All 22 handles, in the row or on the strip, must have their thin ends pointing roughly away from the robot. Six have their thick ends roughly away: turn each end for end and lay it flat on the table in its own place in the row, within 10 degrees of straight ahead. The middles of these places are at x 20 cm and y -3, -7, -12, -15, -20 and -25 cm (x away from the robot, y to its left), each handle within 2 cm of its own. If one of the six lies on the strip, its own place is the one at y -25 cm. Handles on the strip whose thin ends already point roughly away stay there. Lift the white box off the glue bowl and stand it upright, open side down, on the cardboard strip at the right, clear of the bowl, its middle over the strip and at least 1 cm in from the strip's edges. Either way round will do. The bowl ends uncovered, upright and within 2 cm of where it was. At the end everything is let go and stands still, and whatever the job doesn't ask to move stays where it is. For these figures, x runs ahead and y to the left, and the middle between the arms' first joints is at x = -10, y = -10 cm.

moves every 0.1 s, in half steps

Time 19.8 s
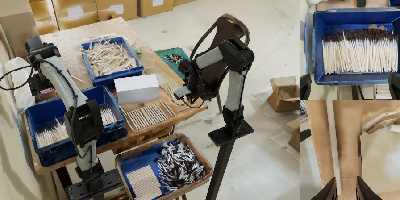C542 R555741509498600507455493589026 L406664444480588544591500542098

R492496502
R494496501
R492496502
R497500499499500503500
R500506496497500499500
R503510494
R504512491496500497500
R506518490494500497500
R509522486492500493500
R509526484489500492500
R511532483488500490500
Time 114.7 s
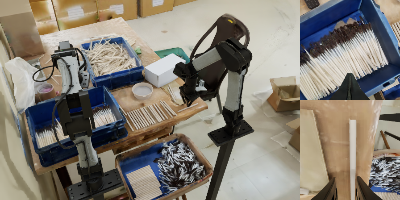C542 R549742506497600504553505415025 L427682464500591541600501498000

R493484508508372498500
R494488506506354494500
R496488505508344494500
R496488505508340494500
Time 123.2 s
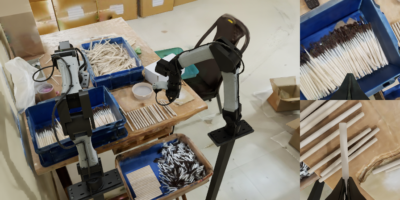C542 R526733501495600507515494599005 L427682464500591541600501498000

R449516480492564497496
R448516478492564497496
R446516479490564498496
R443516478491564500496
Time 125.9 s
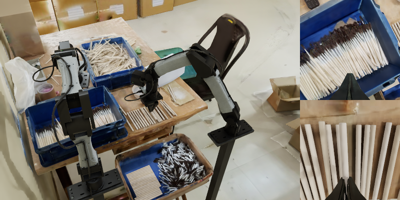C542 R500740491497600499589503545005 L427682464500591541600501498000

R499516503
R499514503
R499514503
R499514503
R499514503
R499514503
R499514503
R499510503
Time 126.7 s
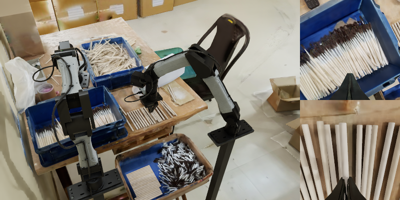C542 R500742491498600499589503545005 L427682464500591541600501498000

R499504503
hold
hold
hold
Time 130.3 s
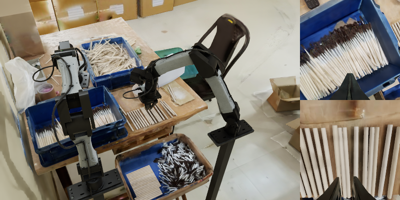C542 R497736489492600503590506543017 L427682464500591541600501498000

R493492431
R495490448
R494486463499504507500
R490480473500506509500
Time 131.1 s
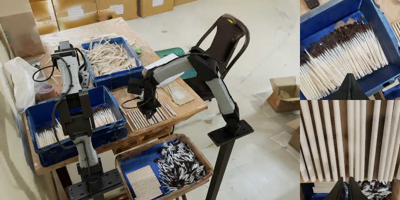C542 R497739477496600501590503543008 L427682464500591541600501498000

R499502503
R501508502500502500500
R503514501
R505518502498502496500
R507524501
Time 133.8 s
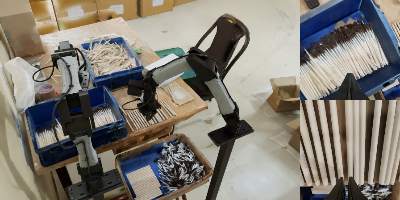C542 R498741477497600500590502543008 L427682464500591541600501498000

R503506501
R503506501
R501504502
hold
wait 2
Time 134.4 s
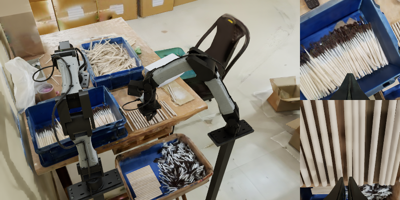C542 R498742477497600500590502543008 L427682464500591541600501498000

R488496524500500500515
R476490544501500502515
R462480565501498502509
R456470580
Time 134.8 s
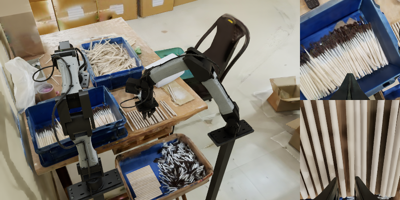C542 R494742484497600501591503541022 L427682464500591541600501498000

R459466581502496504500
R466470577503494501500
R470472572502494499500
R475476563501492497500
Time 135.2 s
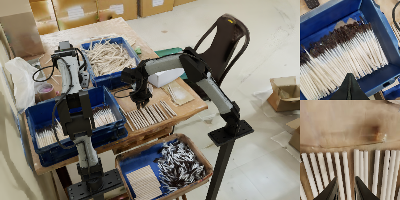C542 R486738497493600503591505541022 L427682464500591541600501498000

R479478554501494497492
R487480543501494497492
R494482531501494497495
R502498517497494495500
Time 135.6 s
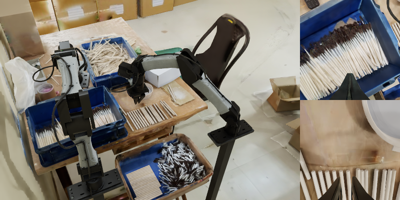C542 R482736504493600503591505541015 L427682464500591541600501498000

R508508507496494493500
R508516503496496493500
R507514501497496495500
R504510503498496496500
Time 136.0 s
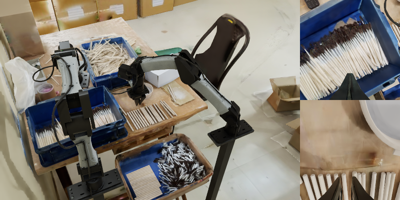C542 R484740504497600501591502542015 L427682464500591541600501498000

R504508503498496496500
R504510503
R504512503498498496500
R502504504
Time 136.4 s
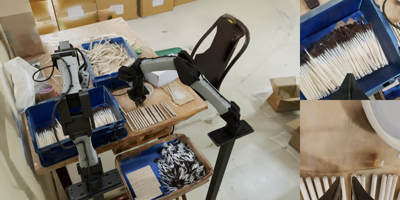C542 R484742503499600501591501542015 L427682464500591541600501498000

hold
R500496504
R500494504
R500494504
R499494503
R500494504
R500494504
R500494504
R500494504
R500494504
R500494504
R499494503
R499494503
R500494504
R500494504
R500494504
R499494503
R499494503
R500494504
R499494503
R500494504
R500494504
R500494504
R499494503
R502496508
R505500513500502500500
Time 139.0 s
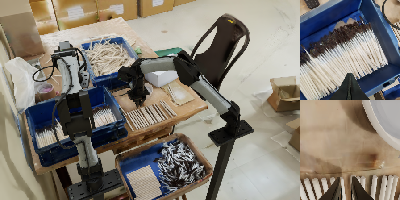C542 R484743503499600500591501542015 L427682464500591541600501498000

R508504516500504500500
R507504512
R506508508499502498500
R504514503
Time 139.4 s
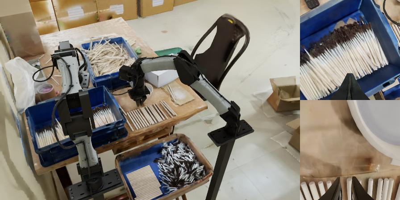C542 R485743505499600500591501541015 L427682464500591541600501498000

R504518500498500496500
R506522499
R506520499497500495500
R506520499
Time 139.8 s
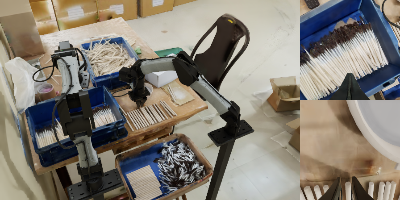C542 R486745505501600500591499541015 L427682464500591541600501498000

R506520499497500495500
R504516500
R506516499498500496500
R500500500500500500500
hold
R500498500
R500496500
R502494499
R502492499
R502492499
R503488496
R503484494
R503484494
R504484491
R507486492
R507488492
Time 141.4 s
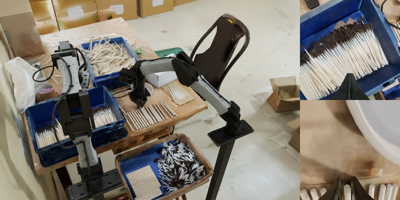C542 R486746505501600499591499541015 L427682464500591541600501498000

R508488494
R508488494
R508488494
R508488494
R508488494
R508488494
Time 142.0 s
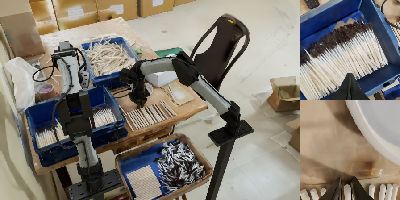C542 R486746505501600499591499541015 L427682464500591541600501498000

R508488494
R506488494
R504488495
R503488496
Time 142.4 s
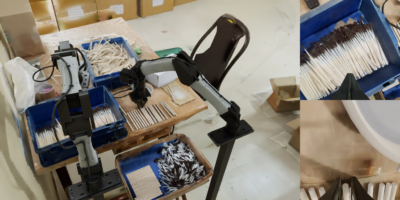C542 R487746504502600499592499540015 L427682464500591541600501498000

R501488497
R499488498
R499488498
R497488499
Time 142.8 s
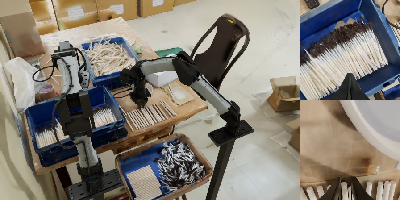C542 R487746504502600499592498540015 L427682464500591541600501498000

R496488500
R496488500
R494488501
R494488501
R494488501
R494488501
R494488501
R494488501
R494488501
R494488501
R494488501
R493488499
R491490496
R492490497502500504485
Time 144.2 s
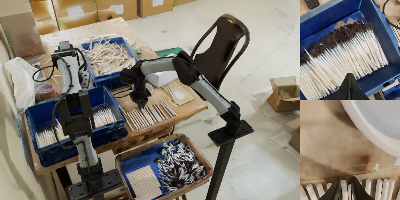C542 R488746504503600499592498540010 L427682464500591541600501498000

R492492497502500504485
R493494499502500504495
R494494501502500504495
R494494501502500504495
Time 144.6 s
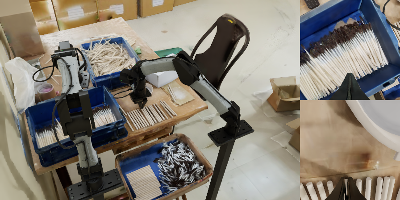C542 R488746503503600498592498540005 L427682464500591541600501498000

R492494502
R492494502
R492494502
R492494502
R492494502
R492494502
R492494502
R493494504
R495496503
R495496503
R495496503
R495498503
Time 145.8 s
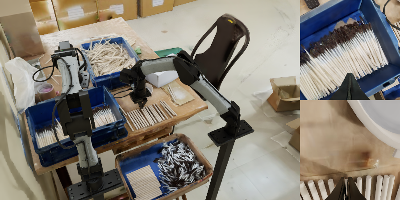C542 R488745503502600499592498540005 L427682464500591541600501498000

R495500503
R495500503
R495500503
R495500503
R495500503
R495500503
R495500503
R496500502
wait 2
R502502499499500498514
R505506497498500496508
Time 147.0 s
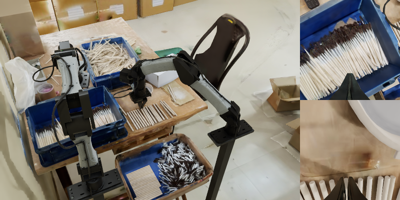C542 R487745503502600499592499540011 L427682464500591541600501498000

R505510497498500496505
R507512496
R509516495497500495500
R509520495496500493500
R511524494496500493500
R511528494496500493500
R512532493495500491500
R514536493495500491500
R514536493495500491500
R514536493495500491500
R514536493495500491500
R514536493495500491500
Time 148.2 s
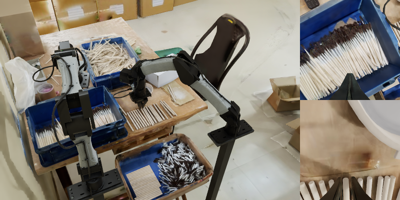C542 R488746503502600499592498540013 L427682464500591541600501498000

R512534493495500491500
R511530494496500493500
R500500500500500500500
hold
R500498500
R500496500
R500494500
R502494499
R502492499
R502492499
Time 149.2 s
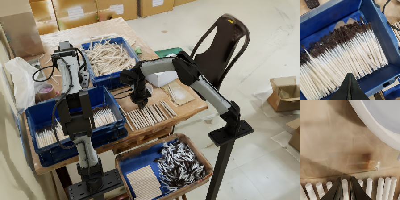C542 R488746503503600498592498540013 L427682464500591541600501498000

R502492499500500500487
R500492500500500500487
R503492501500500500495
R503492501500500500495
R503492501500500500495
R495464503503500505495
R488436507507500512495
R481404510508500520495
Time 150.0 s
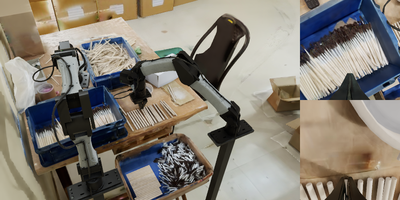C542 R488745503502600499592498540005 L427682464500591541600501498000

R473372514512500527495
R499386514512516523495
R528420515507532514495
R563458517501542506495
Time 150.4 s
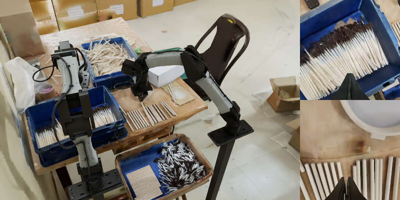C542 R489733502495600502594504534005 L427682464500591541600501498000

R577478522502546504495
R565480529503542505495
R562468535506542511495
R557464535509542513495
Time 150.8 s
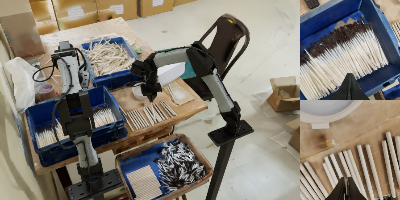C542 R502734504499600500599501514005 L427682464500591541600501498000

R553466531508536511495
R558468533508538511495
R561472534508540511495
R559476530506536508495
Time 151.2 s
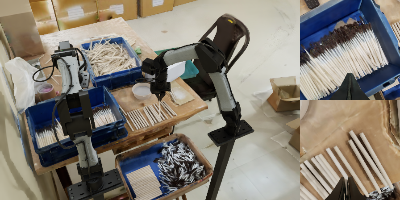C542 R514734506498600501600502496005 L427682464500591541600501498000

R562474531506538508495
R564474532507540510495
R561478526506536508495
R565476529506538508495
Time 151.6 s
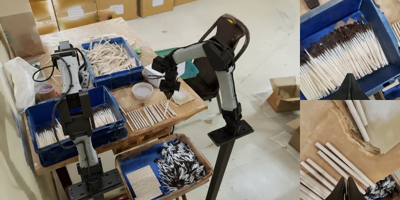C542 R525733508498600501597502477005 L427682464500591541600501498000

R566476531508540507495
R561480526507536505495
R568480525506538506495
R570480526506538506495
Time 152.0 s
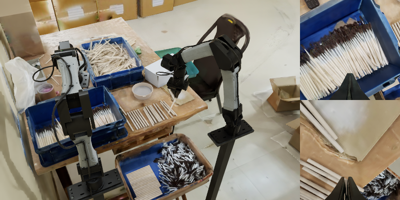C542 R536733511498600501591502459005 L427682464500591541600501498000

R567482524506534506495
R569482524506536506495
R571486523506538506495
R563488521506534506495
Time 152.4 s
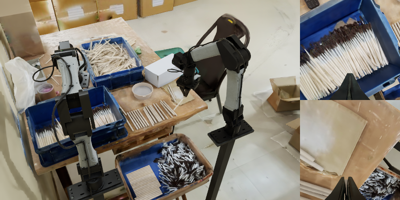C542 R549732513498600502582502443005 L427682464500591541600501498000

R565498516505536504495
R565510511506538506495
R557512509506532506495
R543516509506538506495
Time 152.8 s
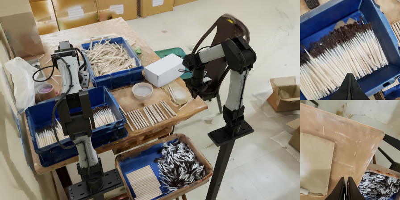C542 R560736513499600500570501428005 L427682464500591541600501498000

R525518509508542507495
R514520506506548508495
R510518506506554508495
R505514509505540504495
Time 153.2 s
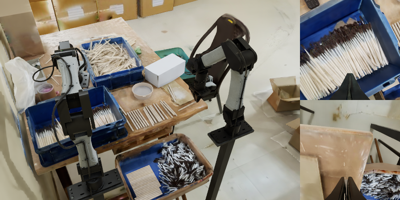C542 R563741511499600501554501416005 L427682464500591541600501498000

R502516508501526502495
R504516503497514499495
R507520496494510497495
R509518495494506497495
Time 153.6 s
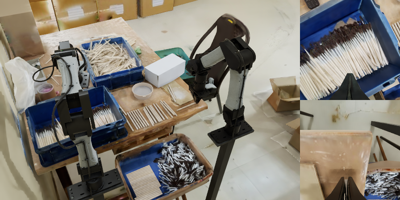C542 R563743511499600500547500412005 L427682464500591541600501498000

R509516495494504497495
R507510496495502498522
R506506499497502499521
R504502500497502499516
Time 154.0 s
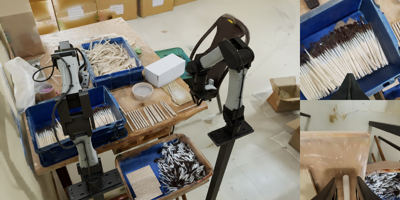C542 R564745511500600498547498412025 L427682464500591541600501498000

R505502502
R505502502
R505502502
R487494498504502503500
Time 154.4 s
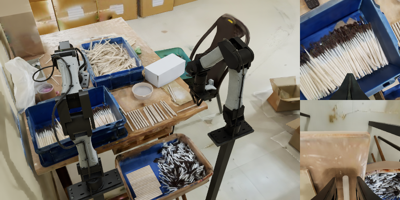C542 R564745511500600498547498412025 L427682464500591541600501498000

R472488494505502504500
R456482489506504506500
R447478490508504507500
R450474495508504507500
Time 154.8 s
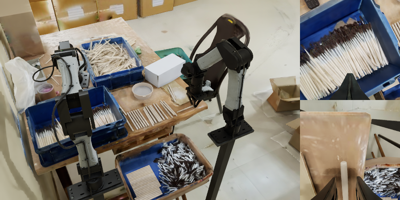C542 R558745508500600498547498412025 L427682464500591541600501498000

R457472500509506509500
R468472508508506507500
R470472511509506509500
R471472513509504509500
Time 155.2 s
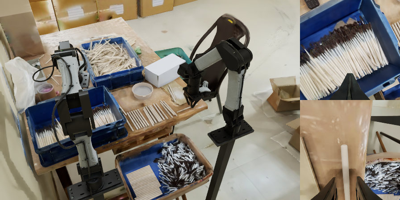C542 R554744506499600500546500411025 L427682464500591541600501498000

R471472513509502509500
R470472511509502509500
R468470512509502509500
R468470512509502509500
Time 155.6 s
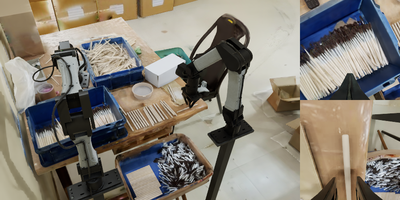C542 R552743505498600501546502411025 L427682464500591541600501498000

R473472514508502507500
R481476515509456504500
R485478515510412502500
R488478515512374501500
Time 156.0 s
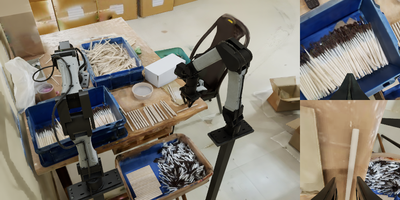C542 R550742505497600501563503422025 L427682464500591541600501498000

R487478514512352498500
R489478513512342498500
R489478513514336497500
R489478513514334497500
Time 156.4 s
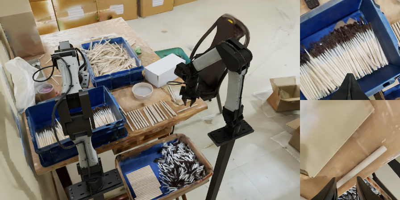C542 R550742505498600502599502483025 L427682464500591541600501498000

R489478513513334495500
R490480512513332495500
R490480512513332495500
R491480514513332495500
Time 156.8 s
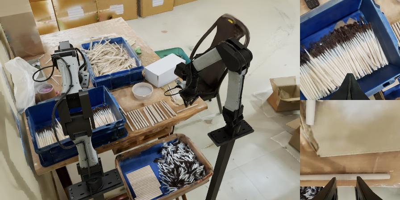C542 R551742504499600503582500558025 L427682464500591541600501498000

R491480514513332495500
R491480514513332495500
R490480512513332495500
R489480513512332496500
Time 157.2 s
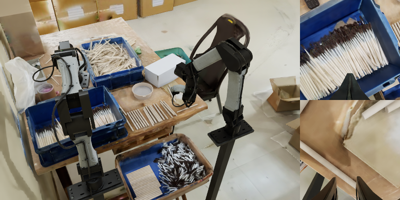C542 R552742504499600504517496598025 L427682464500591541600501498000

R489480513512332496500
R489480513511376499500
R488480511508422503500
R488480511506458503500
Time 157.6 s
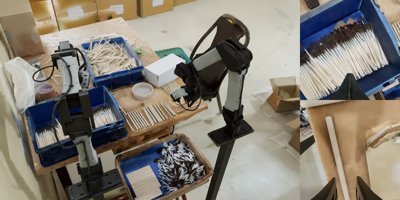C542 R552742505499600505462495592025 L427682464500591541600501498000

R488480511506478506500
R488480511506488506500
R488480511506492506500
R488480511506494506500
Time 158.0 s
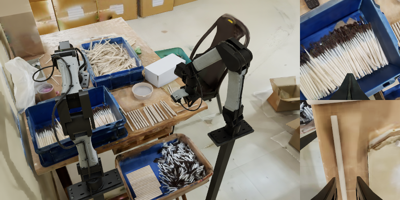C542 R552742505499600505457495590025 L427682464500591541600501498000

R488480511506496506500
R488480511506496506500
R488480511506496506500
R488480511506496506500
R488480511506496506500
R488480511506496506500
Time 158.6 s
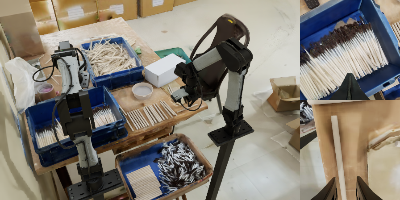C542 R552742505498600506456494590025 L427682464500591541600501498000

R489482510505498504500
R491486509
R496494502
hold
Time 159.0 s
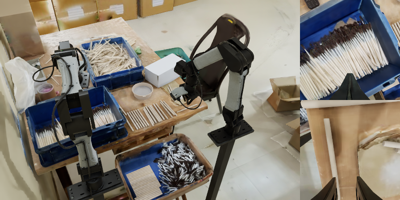C542 R550740507496600508456491589025 L427682464500591541600501498000

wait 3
R504504495496500497500
R505508493495500496500
R507514492493500495500
R507514492493500495500
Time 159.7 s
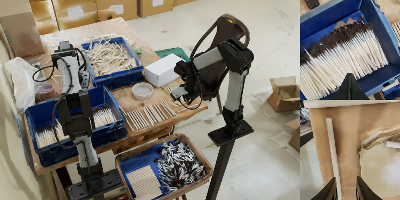C542 R551740506497600507455492589025 L427682464500591541600501498000

R507520492492500493500
R509524491492500493500
R511528490491500491500
R510528488491500491500
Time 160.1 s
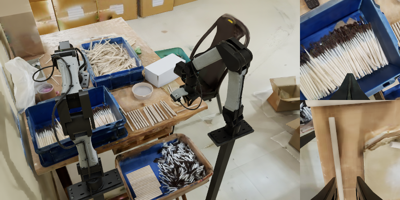C542 R551741506498600505455495589025 L427682464500591541600501498000

R511530487491500491500
R511530487491500491500
R514530488491500491500
R513532486488500490500
